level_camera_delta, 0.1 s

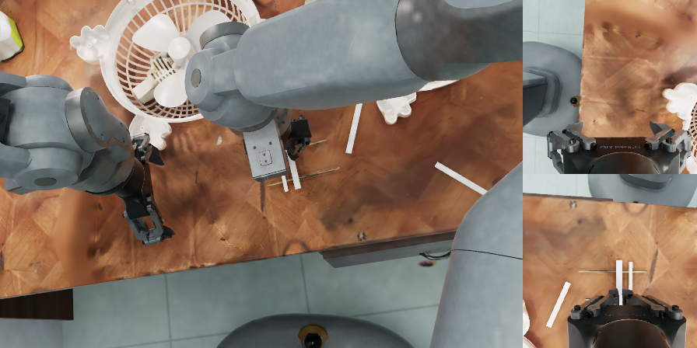R -154 840 252, 0 100 0, -98 0 -20, 6. L -312 747 177, 0 100 0, -20 0 98, 101. Camera 868, -22 94 26, 97 23 0

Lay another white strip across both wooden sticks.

R500502499500500500494 L500500500500500500501
